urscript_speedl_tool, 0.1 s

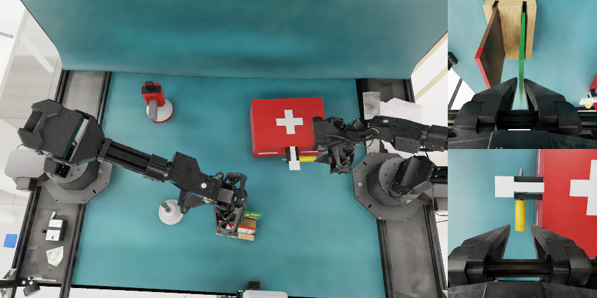R 267 879 304, -42 91 -1, -4 0 100, 30. L 48 860 139, 35 93 -6, 17 0 98, 5. Camera 988, 0 94 34, 100 0 0

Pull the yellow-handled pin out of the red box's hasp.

speedl(in_tool([0.000, 0.000, 0.000, 0.00, 0.00, 0.00]), a=5) # right
rq_move(133) # right
speedl(in_tool([0.000, 0.007, -0.002, 0.03, -0.01, -0.01]), a=5) # left
rq_move(255) # left
